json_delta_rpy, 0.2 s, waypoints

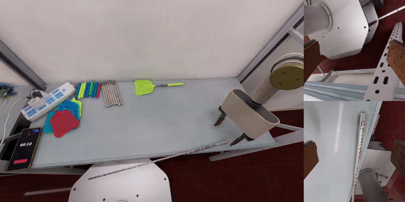R 318 -473 76, -24 6 -97, -95 -22 22, 84. L 187 398 -9, -14 -47 -87, 43 77 -48, 75. Camera 200 -140 551, 51 -9 -85, -10 -99 5

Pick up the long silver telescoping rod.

{"right": {"position": {"x": -19.2, "y": -13.1, "z": -20.3}, "rotation": {"roll": -2.2, "pitch": 1.1, "yaw": -6.4}}, "left": {"position": {"x": -10.7, "y": -24.3, "z": -34.6}, "rotation": {"roll": -0.6, "pitch": 0.2, "yaw": 4.5}, "grip": 0.88}}
